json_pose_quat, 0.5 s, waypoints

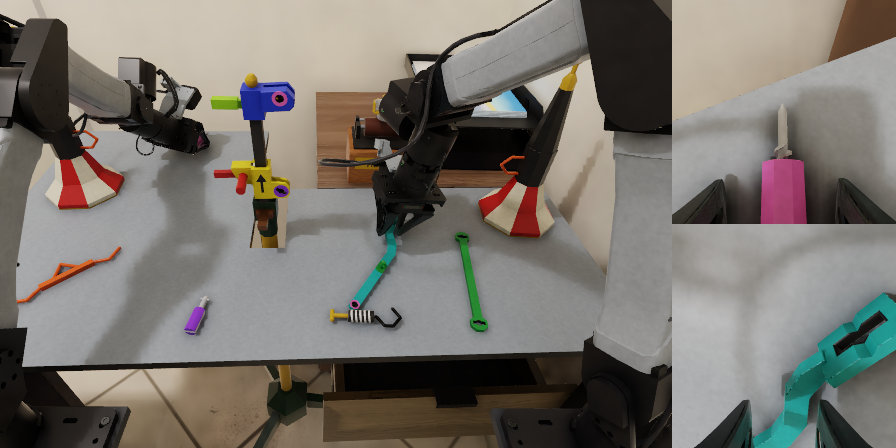R 329 -118 25, 2 23 -97, 24 -95 -22, 33. L 631 283 5, 71 -27 -65, -36 -93 0, 54. Camera -166 -14 465, 75 -2 -66, -1 -100 3
{"right": {"position": [0.329, -0.118, 0.025], "rotation": [0.112, -0.986, -0.119, -0.022], "gripper": 0.033}, "left": {"position": [0.631, 0.283, 0.005], "rotation": [0.075, 0.893, -0.164, 0.412], "gripper": 0.054}}

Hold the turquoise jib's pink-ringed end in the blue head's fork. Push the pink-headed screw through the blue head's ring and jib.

{"right": {"position": [0.324, -0.121, 0.009], "rotation": [0.107, -0.988, -0.109, 0.000]}, "left": {"position": [0.633, 0.281, 0.001], "rotation": [0.079, 0.892, -0.163, 0.414], "gripper": 0.055}}
